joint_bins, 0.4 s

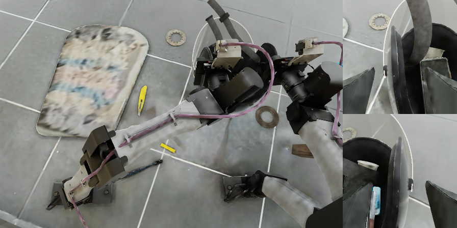R joints -14 72 42 16 -21 -2, 400 -351 210, 96 12 -25, 11 -99 -5, 77. L joints -63 131 121 -21 -58 -29, 384 -147 222, 96 -1 -27, -1 -100 2, 74. Camera 66 3 728, 30 -3 -95, -3 -100 2

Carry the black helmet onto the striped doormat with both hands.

129 128 128 129 129 128 223 128 127 127 128 128 128 218
